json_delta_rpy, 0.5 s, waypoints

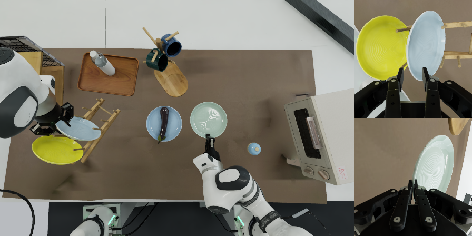R 445 -158 50, 69 -5 -72, 72 -4 70, 6. L 480 420 253, -35 20 -91, 72 -57 -40, 36. Camera 444 -6 866, 12 0 -99, 0 -100 0

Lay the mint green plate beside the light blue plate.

{"right": {"position": {"x": 3.9, "y": 4.2, "z": -4.9}, "rotation": {"roll": 0.4, "pitch": -0.6, "yaw": 0.4}, "grip": 0.00}, "left": {"position": {"x": -0.8, "y": 12.2, "z": -0.6}, "rotation": {"roll": 4.4, "pitch": 0.6, "yaw": 1.9}, "grip": 0.42}}
